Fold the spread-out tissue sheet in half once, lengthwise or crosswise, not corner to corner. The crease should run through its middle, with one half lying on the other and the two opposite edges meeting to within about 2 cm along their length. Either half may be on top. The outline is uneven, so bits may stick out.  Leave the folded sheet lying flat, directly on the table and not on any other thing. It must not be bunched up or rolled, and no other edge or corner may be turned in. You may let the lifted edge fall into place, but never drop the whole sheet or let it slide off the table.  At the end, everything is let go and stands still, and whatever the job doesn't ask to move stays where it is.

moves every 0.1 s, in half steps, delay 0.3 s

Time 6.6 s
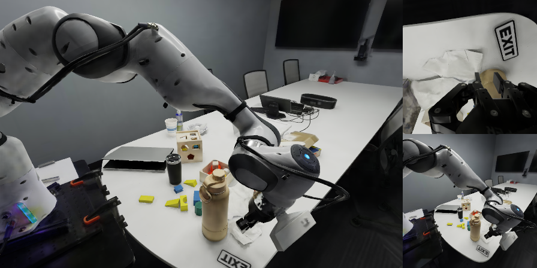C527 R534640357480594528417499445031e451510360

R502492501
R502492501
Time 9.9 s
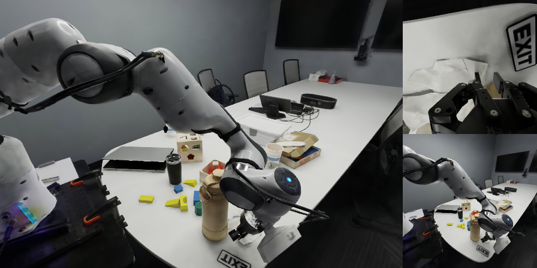C527 R531658362481594529415500447031e453519355

hold
R499500497500500500469
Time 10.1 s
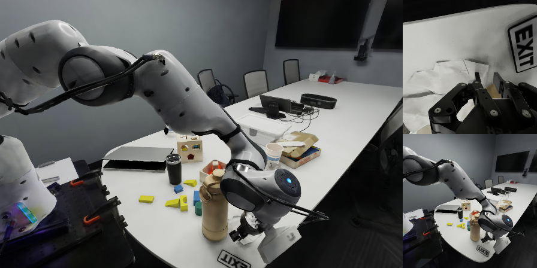C527 R531658362481594529415500447031e453520355

R498500499500500500469
R498500499500500500473
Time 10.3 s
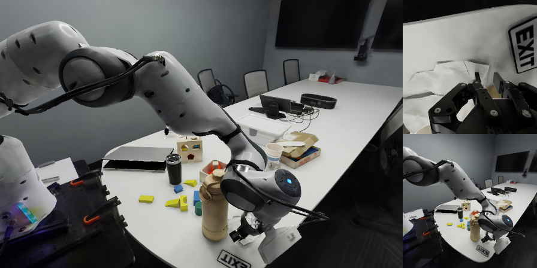C527 R531659362481594529415500447031e453520355

R497500501500500500483
R497500501500500500491
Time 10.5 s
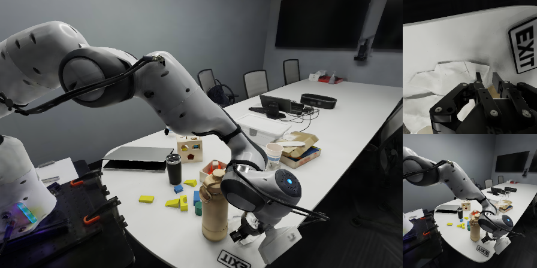C527 R531659361482594529415500447017e453520355

R497500501500500500491
R497500501500500500491
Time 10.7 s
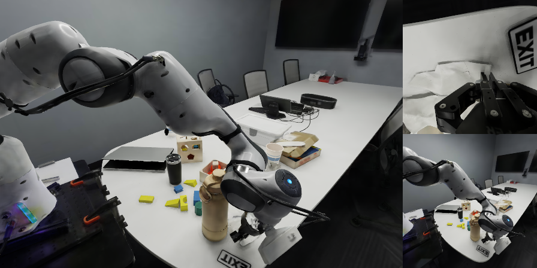C527 R531659361482594529415500447009e453520355

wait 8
R511496486497486496491
R525492472495472496491
R540486459492460494491
R549484453492454494491
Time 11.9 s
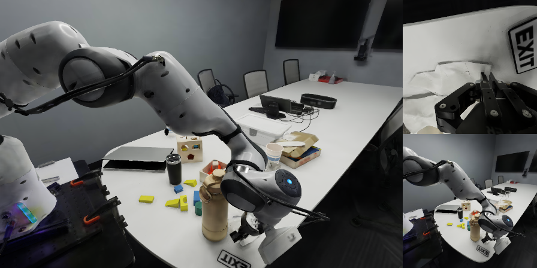C527 R531659361481594529415500447009e453520355

R555482451489450495491
R558480453487448494491e505548485
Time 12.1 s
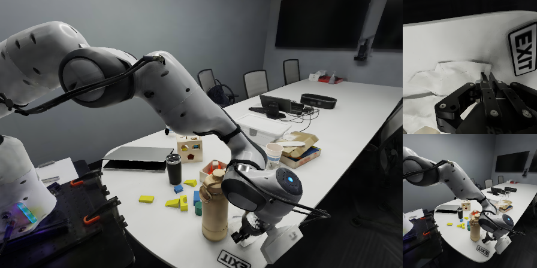C527 R533658360481595526418500442009e453520355

R558474462481448493491e503542493
R557468470478450494491
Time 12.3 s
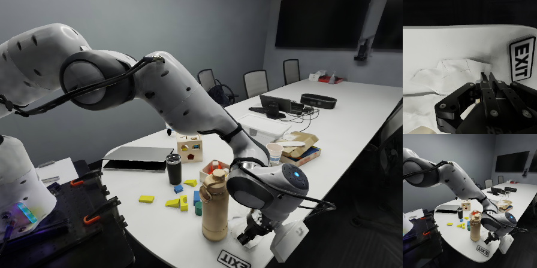C527 R536656357481596522425500434009e453522355

R550460484476454495491
R544456492470456497491
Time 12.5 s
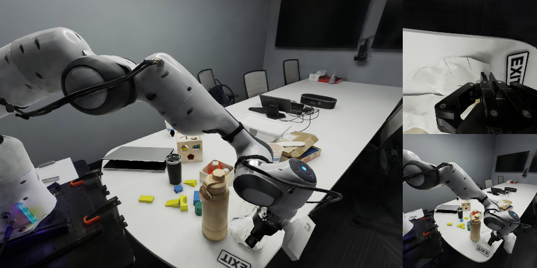C527 R540655353481597515433498426009e454524354

R535454501466460497491
R530452508463460498491e496494545
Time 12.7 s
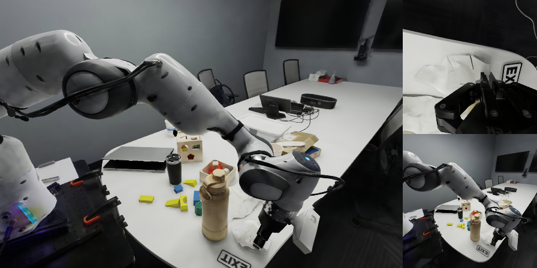C527 R545651350482598505444494418009e454525355

R522456509461466499491e495490547
R517458506461472497491
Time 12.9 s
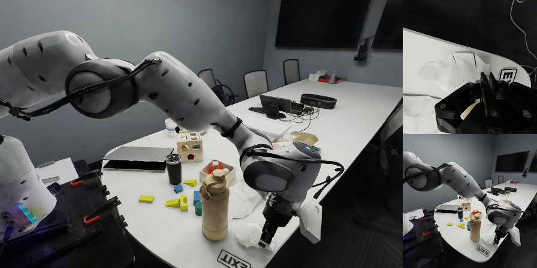C527 R548648350484599496451489413009e454525357

R513460506461478497491
R511460505461480497491
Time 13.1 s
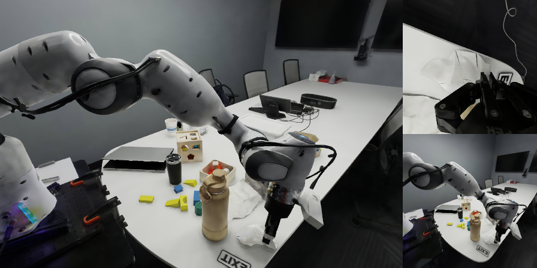C527 R550647351486598488458483411009e454525359

R508462506461480494491
R507464508462480495491
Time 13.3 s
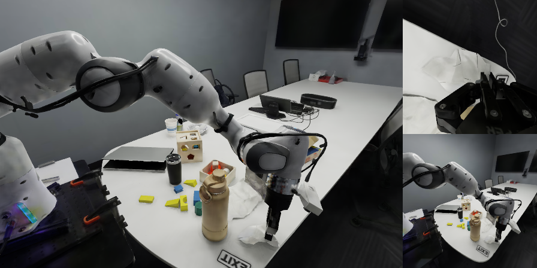C527 R552645353489597479465476410009e453525362

R503470508463482493491
R502474505464482492491
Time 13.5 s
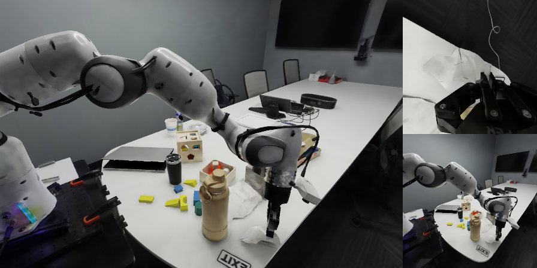C527 R553643354491595470469469410009e453525366

R501478503466482492491e486486547
R501480503467480491491e485486546
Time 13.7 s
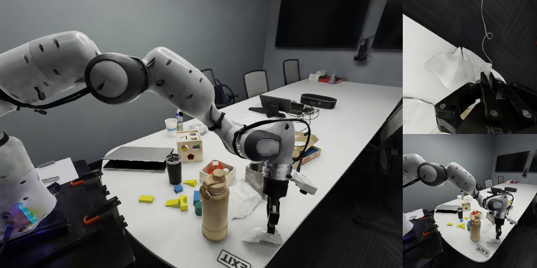C527 R554641355494592462474462412009e452525370

R500482504469480492491
R500482504469482492491
